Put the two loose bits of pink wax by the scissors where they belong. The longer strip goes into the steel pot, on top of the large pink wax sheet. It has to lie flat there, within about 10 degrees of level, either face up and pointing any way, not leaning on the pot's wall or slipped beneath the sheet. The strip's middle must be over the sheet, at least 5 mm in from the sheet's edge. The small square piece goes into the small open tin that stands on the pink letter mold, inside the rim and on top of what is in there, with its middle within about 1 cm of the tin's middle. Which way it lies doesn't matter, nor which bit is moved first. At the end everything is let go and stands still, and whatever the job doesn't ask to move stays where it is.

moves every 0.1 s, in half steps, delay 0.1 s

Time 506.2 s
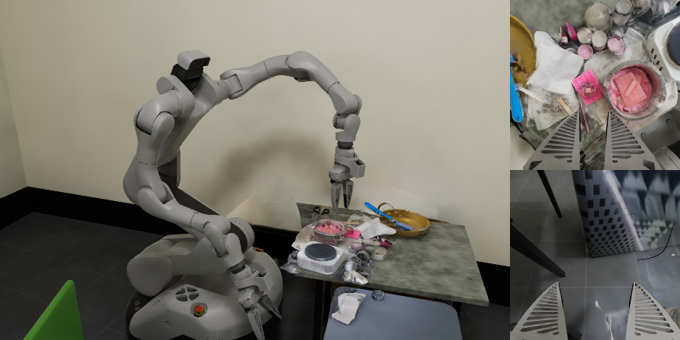C520 R513768569545586477453501412119e413662633 L583687648500600500415500448047e541550691 E500527

hold
hold
hold
hold
hold
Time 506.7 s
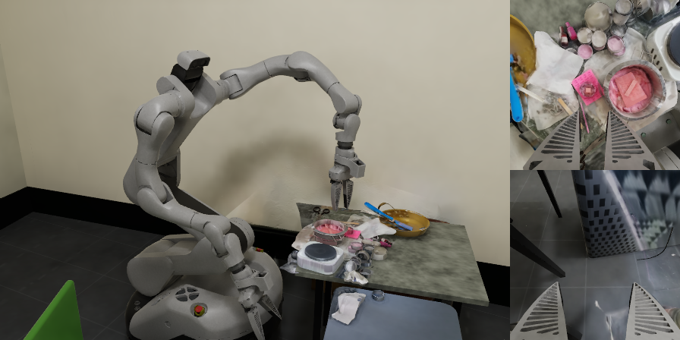C520 R513768569545586477453501412119e413662633 L583687648500600500415500448047e541550691 E500527

hold
hold
hold
hold
hold
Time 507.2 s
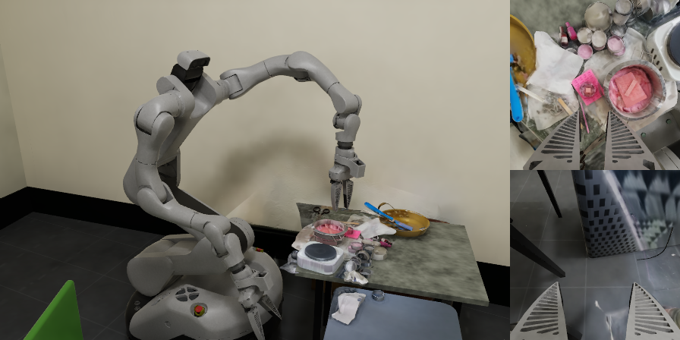C520 R513768569545586477453501412119e413662633 L583687648500600500415500448047e541550691 E500527

done
